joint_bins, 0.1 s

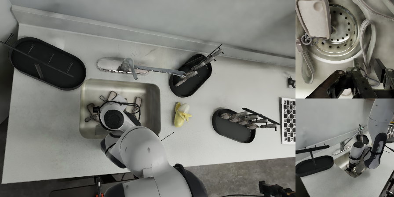R joints 12 47 -12 -124 -43 185 47, 555 50 18, 23 -7 -97, 1 100 -7, 31. Camera 441 204 1018, 15 -36 -92, -4 -93 36

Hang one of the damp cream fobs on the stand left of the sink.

128 129 128 129 129 128 128 90
